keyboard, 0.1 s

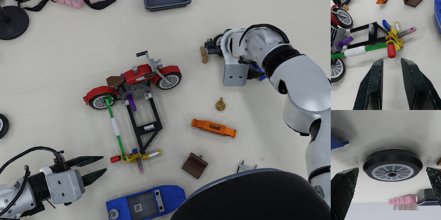R 144 666 408, -3 86 51, -100 0 -5, 77. L -127 622 114, 79 45 42, 25 39 -88, 20. Camera 684, 0 94 34, 100 0 0

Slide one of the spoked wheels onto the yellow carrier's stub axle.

R> s1 x25
